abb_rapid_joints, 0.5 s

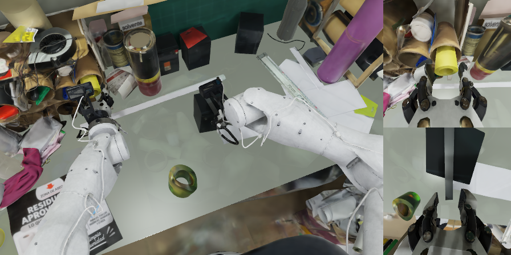R joints 0 -50 1 -82 -4 35 64, 557 -206 154, 36 5 -93, 14 -99 0, 49. L joints -3 -83 40 -43 -48 25 26, 770 163 225, 99 4 -16, 4 -100 0, 58. Camera 201 30 990, 40 -15 -91, -34 -94 0
T_ROB_R: MoveAbsJ [0.2,-49.5,1.3,-82.1,-4.1,34.7,64.0], vmax, fine, tool0;
T_ROB_R: g_MoveTo 49.4;
T_ROB_L: MoveAbsJ [-3.1,-82.8,40.4,-43.0,-47.8,25.4,26.4], vmax, fine, tool0;
T_ROB_L: g_MoveTo 58.4;

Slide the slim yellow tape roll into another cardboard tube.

T_ROB_R: MoveAbsJ [-0.4,-50.0,1.2,-81.4,-4.1,34.5,63.5], vmax, fine, tool0;
T_ROB_R: g_MoveTo 47.8;
T_ROB_L: MoveAbsJ [-0.6,-86.1,41.1,-34.6,-47.2,22.3,22.8], vmax, fine, tool0;
T_ROB_L: g_MoveTo 17.4;
